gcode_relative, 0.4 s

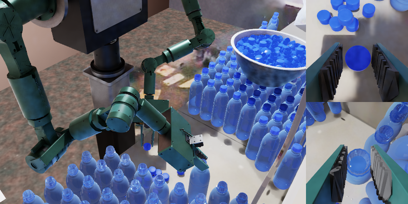R 499 -181 238, 55 36 -75, 55 -83 0, 24. L 238 -90 75, 34 -54 -77, -84 -54 1, 31. Base. Camera 697 -692 873, -46 64 -62, 81 58 0

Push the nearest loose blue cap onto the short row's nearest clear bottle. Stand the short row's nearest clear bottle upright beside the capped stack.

T1 G91 G1 X0.5 Y0.0 Z0.4 A0.0 B0.0 C0.0 S21.5
T2 G91 G1 X5.7 Y-0.1 Z3.0 A0.1 B-0.1 C0.1 S28.0
